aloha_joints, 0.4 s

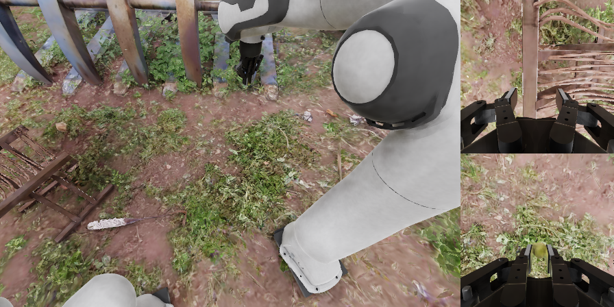R joints 4 3 -8 -112 1 115 -68, 569 -321 347, 0 0 -100, 33 -94 0, 18. L joints 36 34 -12 -71 6 104 32, 639 613 325, -1 -2 -100, -80 -60 2, 52. Camera -1 -1 802, 51 -22 -83, -40 -92 0
[0.625, 0.591, -0.205, -1.246, 0.104, 1.809, 0.561, 0.61, 0.068, 0.055, -0.140, -1.960, 0.010, 2.015, -1.193, 0.21]

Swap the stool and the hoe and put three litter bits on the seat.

[0.616, 0.638, -0.201, -1.232, 0.115, 1.852, 0.555, 0.61, 0.068, 0.055, -0.140, -1.960, 0.010, 2.015, -1.193, 0.00]
